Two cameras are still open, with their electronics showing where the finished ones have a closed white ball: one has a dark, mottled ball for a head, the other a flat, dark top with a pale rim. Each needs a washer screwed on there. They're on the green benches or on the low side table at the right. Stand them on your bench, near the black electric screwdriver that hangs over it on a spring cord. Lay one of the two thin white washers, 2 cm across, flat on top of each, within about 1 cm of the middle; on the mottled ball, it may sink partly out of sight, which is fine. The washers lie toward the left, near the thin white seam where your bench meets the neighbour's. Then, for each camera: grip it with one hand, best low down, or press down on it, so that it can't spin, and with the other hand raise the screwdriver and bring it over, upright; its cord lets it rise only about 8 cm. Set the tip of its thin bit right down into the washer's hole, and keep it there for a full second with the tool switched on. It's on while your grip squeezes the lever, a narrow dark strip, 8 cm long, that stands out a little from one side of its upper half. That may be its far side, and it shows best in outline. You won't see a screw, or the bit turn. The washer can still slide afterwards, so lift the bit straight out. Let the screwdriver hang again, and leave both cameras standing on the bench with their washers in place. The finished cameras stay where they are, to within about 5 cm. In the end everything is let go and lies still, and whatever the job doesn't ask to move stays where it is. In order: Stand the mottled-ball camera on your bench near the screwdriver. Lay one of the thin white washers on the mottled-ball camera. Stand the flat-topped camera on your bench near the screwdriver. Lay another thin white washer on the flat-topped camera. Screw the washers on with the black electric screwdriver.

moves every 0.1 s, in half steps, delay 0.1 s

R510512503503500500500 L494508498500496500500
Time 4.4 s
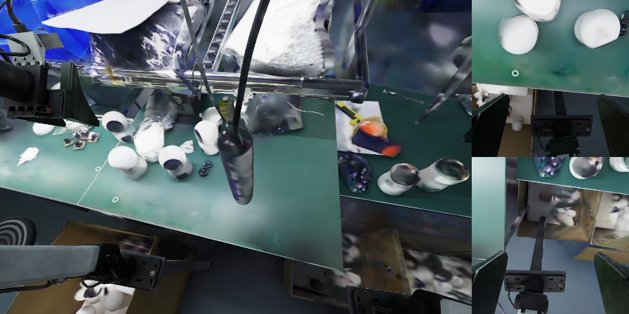C559 R595568293507589545599498489087 L404567319507589545599498488087

R520524503508500499500 L488516496498490499500
R535542506516500499500 L479530492497482498490
R550542510527500497500 L471534489500474497490
R554536518535498493500 L465532487502470497494
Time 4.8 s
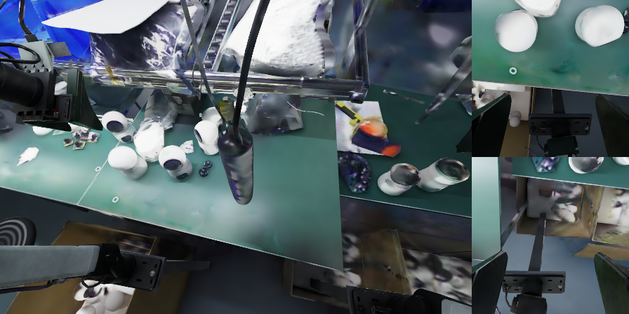C559 R599576292507590542599499487087 L403571318507591542600496491081

R556536529539494491500 L464528488506468499492
R557536534542492491500 L462528492506466499493
R560538537542492491500 L462532492504464501495
R546516536537492490500 L466522495504472501500
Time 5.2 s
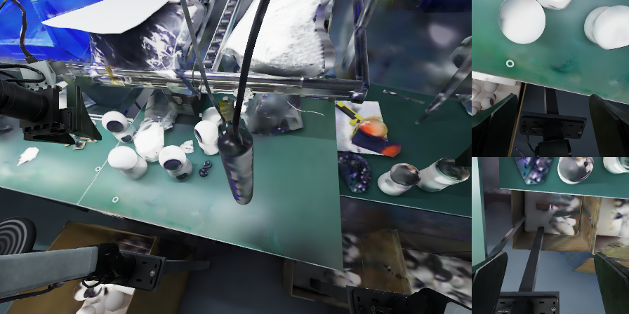C559 R608588291508586551599500484087 L398579316503592540600494506071

R546514539538492488500 L468522493504472501492
R549516538539492487500 L465524494504470501492
R559530531540494490500 L461532489502466501495
R547516530533492489500 L469522492503472502500
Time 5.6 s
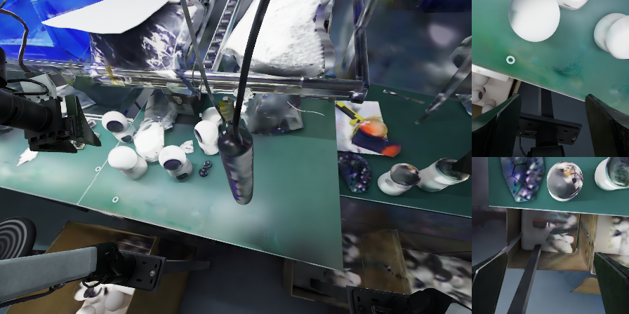C559 R615597293510579560599501483087 L393585315499592539598493519063

R548512536537492487500 L468522493503472502492
R552516538537492487500 L466524492503470502492
R559536531537494490500 L459532488502466501495
R550520530531494488500 L468524489503472502500
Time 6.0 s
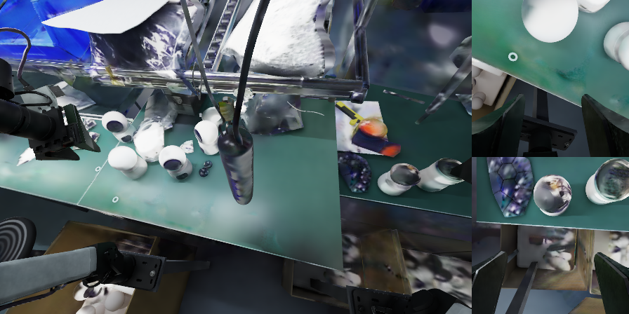C559 R622605294511572568598502482087 L389590314495593536595493531056

R552522534531492488500 L468524489503472502492
R556524536534492488500 L467524491503472502492
R565540530536494489500 L459532488502468501495
R550528527530492490500 L467524491502474501500
